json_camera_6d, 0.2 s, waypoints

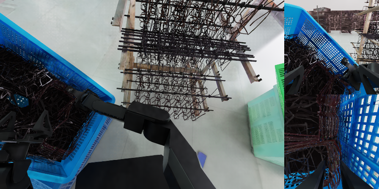R -340 19 667, -62 -9 78, 49 -82 30, 27. L -381 67 390, -7 -89 45, 99 -3 10, 99. Camera 1137, 8 -47 -88
{"right": {"position": [-0.340, 0.019, 0.667], "rotation": [-0.611, -0.568, -0.551, 0.492, -0.818, 0.298], "gripper": 0.027}, "left": {"position": [-0.381, 0.067, 0.390], "rotation": [0.073, -0.458, -0.886, 0.995, -0.027, 0.097], "gripper": 0.099}}

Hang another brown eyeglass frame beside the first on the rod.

{"right": {"position": [-0.345, 0.022, 0.669], "rotation": [-0.614, -0.565, -0.551, 0.489, -0.820, 0.297], "gripper": 0.028}, "left": {"position": [-0.382, 0.067, 0.390], "rotation": [0.074, -0.457, -0.887, 0.995, -0.028, 0.097], "gripper": 0.099}}
